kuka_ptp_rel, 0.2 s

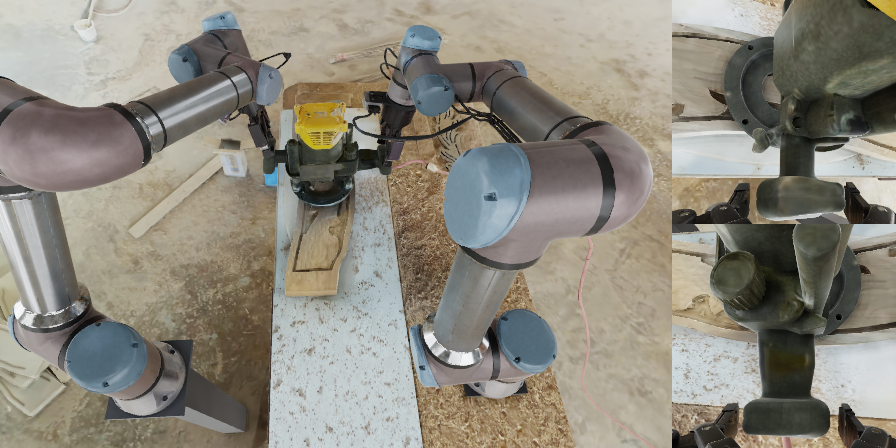R joints 93 -78 101 -106 -80 93, 500 -174 164, -15 15 -98, 99 1 -15, 80. L joints 61 -65 88 -100 -114 -120, 524 120 169, -37 -24 -90, -92 -2 39, 76. Camera -188 -8 990, 51 -3 -86, -5 -100 1

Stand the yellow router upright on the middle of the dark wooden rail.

R: PTP_REL {A1 -0.04, A2 -0.32, A3 -0.84, A4 1.25, A5 -0.21, A6 0.00}
R: GRIP(87.3)
L: PTP_REL {A1 0.20, A2 -0.10, A3 -1.05, A4 1.31, A5 0.17, A6 0.16}
L: GRIP(87.4)
